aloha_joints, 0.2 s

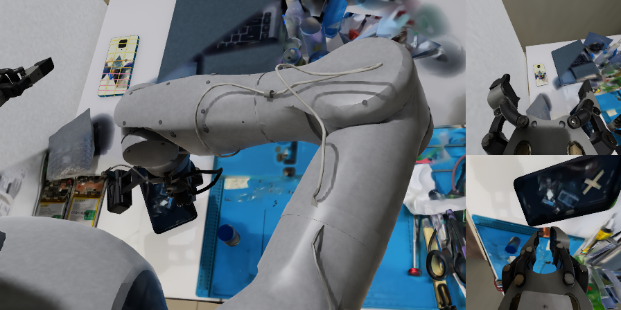R joints 5 -70 -18 -105 -14 -19 66, 298 5 53, -5 13 -99, 96 30 -1, 21. L joints 84 -83 -102 -138 68 -8 -66, 459 260 273, 93 -17 -34, -17 -99 3, 121. Camera 16 -337 820, 40 30 -86, 13 -95 -27
[1.474, -1.456, -1.773, -2.404, 1.182, -0.144, -1.145, 1.00, 0.085, -1.220, -0.317, -1.828, -0.253, -0.324, 1.150, 0.17]

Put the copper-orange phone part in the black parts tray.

[1.474, -1.456, -1.773, -2.404, 1.182, -0.144, -1.145, 1.00, 0.099, -1.258, -0.330, -1.802, -0.250, -0.372, 1.140, 0.09]
